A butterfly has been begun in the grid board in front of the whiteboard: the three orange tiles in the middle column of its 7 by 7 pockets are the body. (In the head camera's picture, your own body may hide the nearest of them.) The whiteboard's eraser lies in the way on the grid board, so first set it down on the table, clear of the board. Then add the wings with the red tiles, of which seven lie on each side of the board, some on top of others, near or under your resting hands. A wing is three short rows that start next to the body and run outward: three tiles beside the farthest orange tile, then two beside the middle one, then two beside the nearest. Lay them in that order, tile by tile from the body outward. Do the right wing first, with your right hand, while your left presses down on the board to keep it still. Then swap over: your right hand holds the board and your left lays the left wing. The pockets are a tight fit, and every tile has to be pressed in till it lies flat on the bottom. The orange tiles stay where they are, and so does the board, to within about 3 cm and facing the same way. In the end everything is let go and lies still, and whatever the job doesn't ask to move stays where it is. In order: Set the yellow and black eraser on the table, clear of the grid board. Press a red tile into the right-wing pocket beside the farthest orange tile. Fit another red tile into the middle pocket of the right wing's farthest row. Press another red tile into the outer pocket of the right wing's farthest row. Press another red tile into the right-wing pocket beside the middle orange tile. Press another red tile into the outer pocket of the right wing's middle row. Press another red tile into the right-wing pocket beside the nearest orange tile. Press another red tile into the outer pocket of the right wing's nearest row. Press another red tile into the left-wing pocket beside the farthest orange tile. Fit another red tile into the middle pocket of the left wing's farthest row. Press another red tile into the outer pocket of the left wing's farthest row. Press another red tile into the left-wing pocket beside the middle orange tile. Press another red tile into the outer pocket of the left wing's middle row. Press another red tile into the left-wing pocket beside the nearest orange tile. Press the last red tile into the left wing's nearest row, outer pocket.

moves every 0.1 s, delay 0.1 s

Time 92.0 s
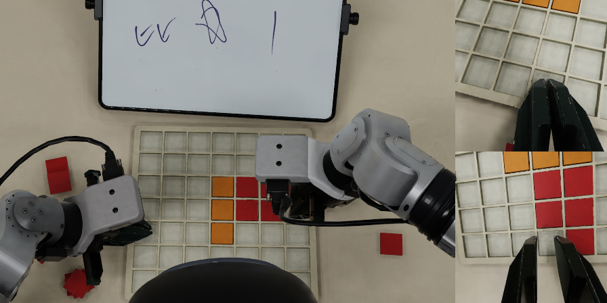C567 R526712321458591494509511599022e566658287 L481715315568571518524501403002e433677266

R525497490505498507513 L500503497
R528499489505499508512 L500503497
R528499490504500507506 L500503497
R524500492504499507513 L500503497
